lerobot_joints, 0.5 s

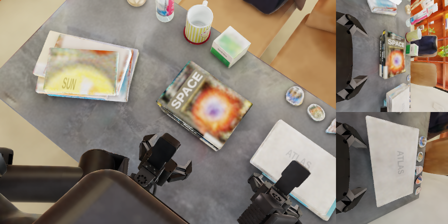R joints 10 -22 19 -113 -58 56 -63, 348 -215 38, 46 -25 -85, -11 -97 22, 107. L joints 19 30 -47 -122 40 22 61, 266 81 71, 71 2 -70, 2 -100 0, 107. Camera 161 18 907, 20 16 -97, 62 -79 0
{"right_j1.pos": 9.9, "right_j2.pos": -21.5, "right_j3.pos": 18.8, "right_j4.pos": -113.1, "right_j5.pos": -58.0, "right_j6.pos": 56.3, "right_j7.pos": -62.6, "right_grip.pos": 100, "left_j1.pos": 19.3, "left_j2.pos": 29.9, "left_j3.pos": -46.6, "left_j4.pos": -122.0, "left_j5.pos": 40.4, "left_j6.pos": 21.7, "left_j7.pos": 60.7, "left_grip.pos": 100}

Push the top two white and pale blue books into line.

{"right_j1.pos": 9.0, "right_j2.pos": -7.0, "right_j3.pos": 32.7, "right_j4.pos": -106.6, "right_j5.pos": -38.4, "right_j6.pos": 46.8, "right_j7.pos": -83.8, "right_grip.pos": 100, "left_j1.pos": 19.3, "left_j2.pos": 29.9, "left_j3.pos": -46.6, "left_j4.pos": -122.0, "left_j5.pos": 40.4, "left_j6.pos": 21.7, "left_j7.pos": 60.7, "left_grip.pos": 100}
